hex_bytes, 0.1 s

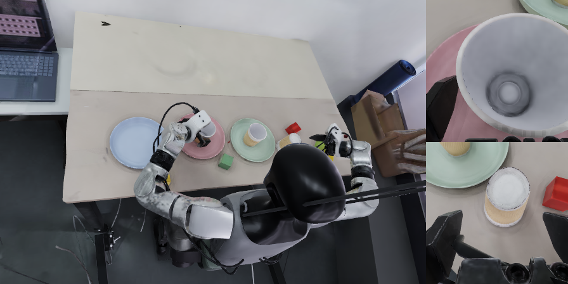R 578 695 425, -59 70 41, 60 4 80, 70. L 190 759 449, 65 59 48, 60 -2 -80, 82. Camera 806, 26 85 46, 96 -29 0

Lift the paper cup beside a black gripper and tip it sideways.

7E57F58078027F5807264800800800800800800017
